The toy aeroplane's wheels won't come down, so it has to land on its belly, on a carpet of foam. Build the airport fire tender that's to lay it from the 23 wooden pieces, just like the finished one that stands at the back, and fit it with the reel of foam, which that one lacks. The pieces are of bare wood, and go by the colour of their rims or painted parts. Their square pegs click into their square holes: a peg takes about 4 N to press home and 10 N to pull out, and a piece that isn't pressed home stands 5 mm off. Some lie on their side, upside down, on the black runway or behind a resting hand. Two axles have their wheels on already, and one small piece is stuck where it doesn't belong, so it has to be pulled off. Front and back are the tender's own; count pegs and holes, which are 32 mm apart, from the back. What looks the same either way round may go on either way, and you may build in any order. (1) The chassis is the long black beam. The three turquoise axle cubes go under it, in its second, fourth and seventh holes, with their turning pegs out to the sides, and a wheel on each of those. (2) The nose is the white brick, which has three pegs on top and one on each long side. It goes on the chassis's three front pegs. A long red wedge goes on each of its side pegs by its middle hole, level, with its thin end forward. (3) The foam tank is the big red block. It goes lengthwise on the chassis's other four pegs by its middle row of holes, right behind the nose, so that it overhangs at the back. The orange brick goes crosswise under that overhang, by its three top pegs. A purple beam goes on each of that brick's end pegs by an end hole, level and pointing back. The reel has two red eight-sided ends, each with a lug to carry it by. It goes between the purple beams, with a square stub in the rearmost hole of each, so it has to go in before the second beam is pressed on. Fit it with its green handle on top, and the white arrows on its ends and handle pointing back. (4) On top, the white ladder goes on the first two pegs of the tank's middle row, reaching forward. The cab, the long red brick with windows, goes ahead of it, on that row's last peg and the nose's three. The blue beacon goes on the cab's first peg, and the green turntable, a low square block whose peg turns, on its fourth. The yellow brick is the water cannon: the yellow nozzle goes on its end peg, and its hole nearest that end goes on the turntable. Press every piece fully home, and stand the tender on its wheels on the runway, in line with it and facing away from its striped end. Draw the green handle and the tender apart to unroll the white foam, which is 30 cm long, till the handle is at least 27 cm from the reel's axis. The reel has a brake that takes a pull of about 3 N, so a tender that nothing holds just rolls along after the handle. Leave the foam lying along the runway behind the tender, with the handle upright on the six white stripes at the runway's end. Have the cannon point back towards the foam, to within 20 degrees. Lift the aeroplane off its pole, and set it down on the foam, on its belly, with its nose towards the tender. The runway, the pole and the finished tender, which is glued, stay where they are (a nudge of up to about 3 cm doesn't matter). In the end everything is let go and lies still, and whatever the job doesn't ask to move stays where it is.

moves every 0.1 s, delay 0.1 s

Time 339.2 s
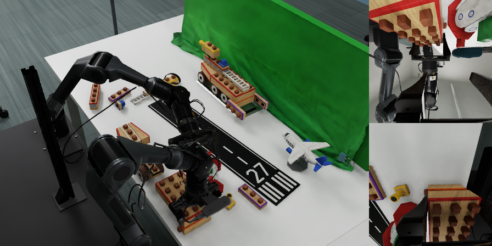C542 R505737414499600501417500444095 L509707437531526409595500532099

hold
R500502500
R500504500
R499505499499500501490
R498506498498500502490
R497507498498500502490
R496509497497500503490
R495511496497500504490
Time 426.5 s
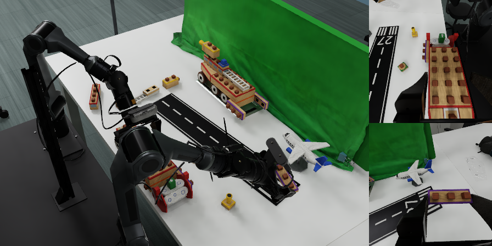C542 R568715430573560532533510406095 L467721463539573444418500443099

R505489490503506499490
R507488483505512501490
R509488476508517504490
R511497460513529510490
R511506446516538515490
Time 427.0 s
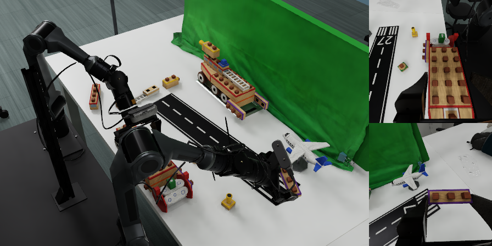C542 R570713425575561525518518403095 L467721463539573444418500443099

R501520445518542522490
R491532449519542526490
R479538462522539529490
R473539471524538530490
R468534485525535531490
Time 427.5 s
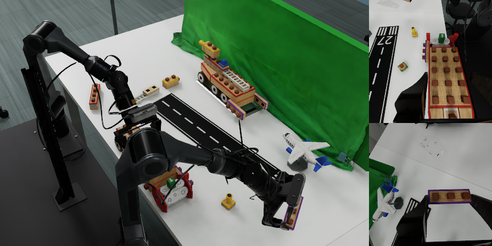C542 R569723406560580503456537418095 L467721463539573444418500443099

R466531495526533531490
R466522509529530531490
R467515519531528530490
R472504529534524529490
R476497536536522527490
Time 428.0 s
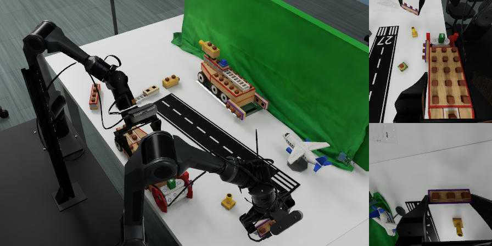C542 R556733406526595517413531462095 L467721463539573444418500443099

R483496540538520525490
R487497541539518524490
R499506539538518519490
R510512536538518514490
R515515526530517509490
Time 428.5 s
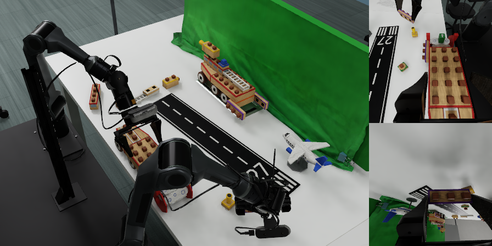C542 R552734422508581559400510501095 L467721463539573444418500443099

R515514516524515506490
R509507508514509503490
R504503503507505501490
R500500501503502501490
R498501500
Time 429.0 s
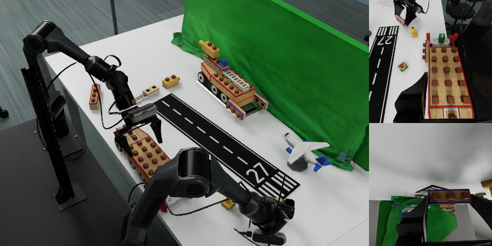C542 R558738427514565575402502518095 L467721463539573444418500443099

R497501499
R497501500
R497501500
R498500500
hold
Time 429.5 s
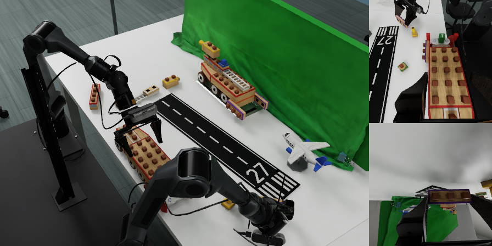C542 R557738427515565575402501519095 L467721463539573444418500443099

hold
R498499501
R498499501
hold
hold
hold
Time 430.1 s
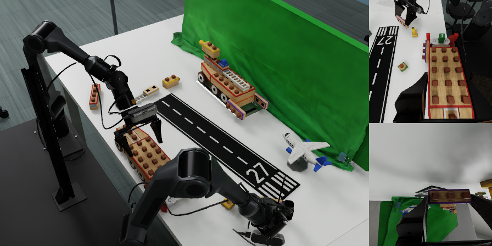C542 R557738427514564575402500519095 L467721463539573444418500443099

hold
R500504500
R500507501
R501509500
R501511500
R502508500
R502509499
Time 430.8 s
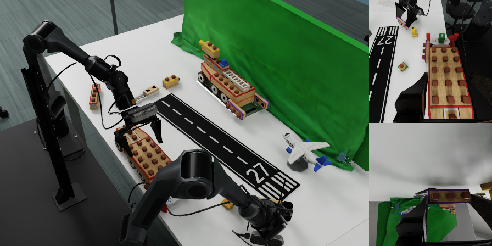C542 R556740427513564576402499518095 L467721463539573444418500443099

R502510499
R502509499
R503506499
R503503499
R502503499
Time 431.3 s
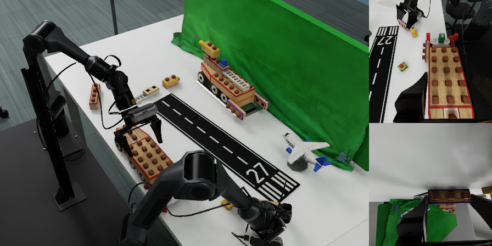C542 R556742428513563576402499518095 L467721463539573444418500443099

R502503499
R503502499
R502502499
hold
hold
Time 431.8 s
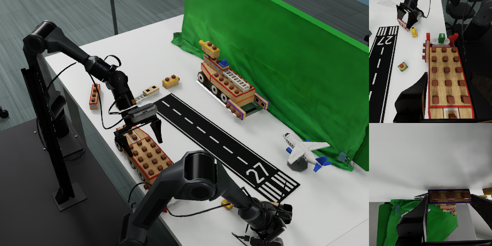C542 R557743427514564576402500518095 L467721463539573444418500443099

hold
R501500500500500500514
R501500500500500500507
R501500500500500500505
hold
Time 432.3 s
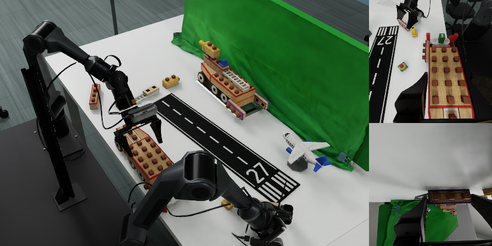C542 R557743427514564575402500519099 L467721463539573444418500443099

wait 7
R498495493
R496489487
R495484482
R494480480
R492476480498493495500
R490473481496487491500
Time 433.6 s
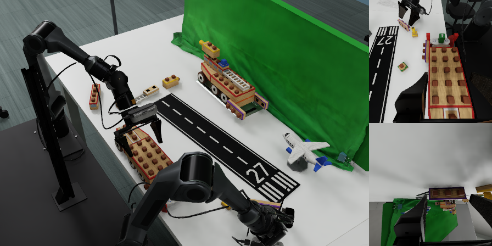C542 R556740422514564575402500518099 L467721463539573444418500443099

R489477490491475482500
R488483499488464474500
R488487504486457470500
R488489507486454469500
R490488505486453469500
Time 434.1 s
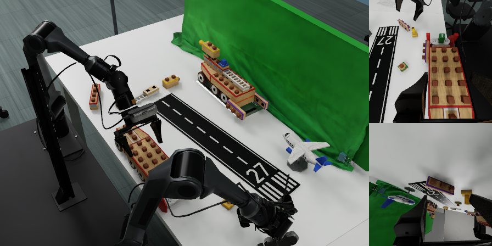C542 R553733419504571570407527477099 L467721463539573444418500443099

R492488502487452470500
R494490500487451471500
R496491499487451472500
R497494499487450472500
R498495499488450473500
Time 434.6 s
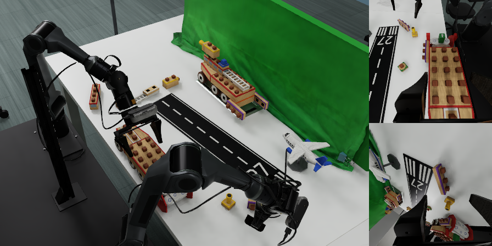C542 R551731420492583555459548423099 L467721463539573444418500443099

R499497498488450473500
R500499498488450474500
R502501498488449474500
R506502498488449474500
R510501498488448475500
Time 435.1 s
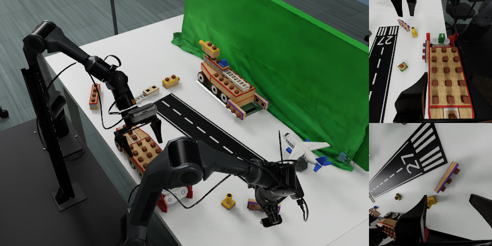C542 R550733421489593536536538415099 L467721463539573444418500443099

R512500499488448476500
R513499500488449478500
R513500500488450480500
R512499500490459484500
R511499500492466487500
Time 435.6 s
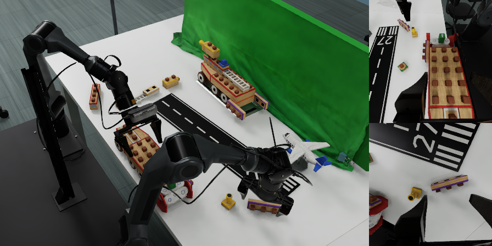C542 R553734421497598518591510459099 L467721463539573444418500443099

R508499500495480492500
R506499499498490495500
R505499499499496497500
R504499499
R504499499
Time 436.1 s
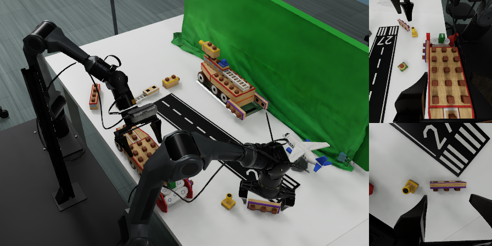C542 R554734422501599513598502481099 L467721463539573444418500443099

R503499499
R503499500
hold
hold
hold
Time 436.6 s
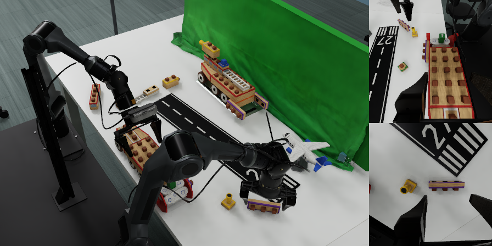C542 R555734422502599513598500482099 L467721463539573444418500443099

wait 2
R500509500
R501516501
R500521501
R497517500
R496515500
R496514501
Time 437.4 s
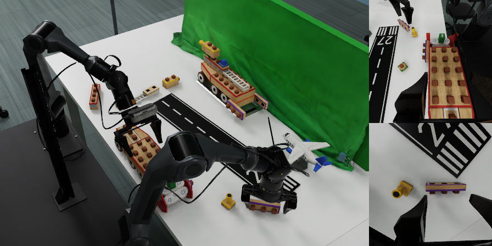C542 R557738422504599513598499482099 L467721463539573444418500443099

R496514501
R495514501
R495513501
R495513501
R495513501
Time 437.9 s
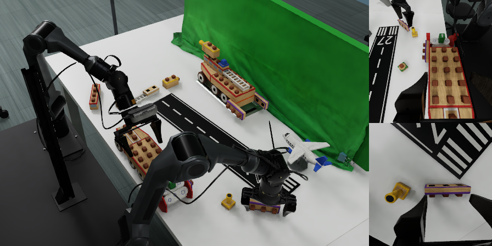C542 R557742422504599513598498482099 L467721463539573444418500443099

R495510501
R495507501
R495504500
R494504500
R494504500500501502460
